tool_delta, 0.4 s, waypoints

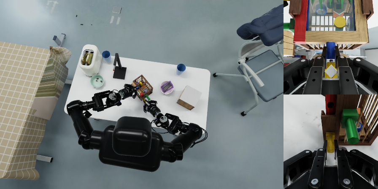R 19 1397 345, -53 50 69, 79 0 61, 15. L -49 1285 427, 65 57 51, -61 0 79, 16. Camera 1444, -1 96 28, 100 1 0

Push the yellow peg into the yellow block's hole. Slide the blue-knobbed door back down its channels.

R500500501500500500487 L500501500500500500491
